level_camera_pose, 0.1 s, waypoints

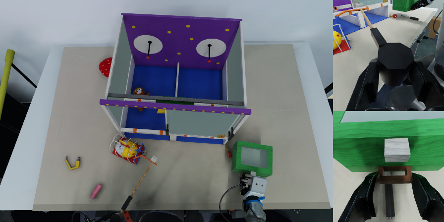R 311 977 124, 16 58 80, 98 1 -20, 44. L -191 946 -22, 79 22 57, 58 1 -81, 38. Camera 1044, -1 92 39, 100 1 0
R578744281516558580598501480044 L452736244579522557558501419038

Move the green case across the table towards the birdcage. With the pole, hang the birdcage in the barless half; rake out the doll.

R573743275514556581599501483000 L444735242577520561562503421000
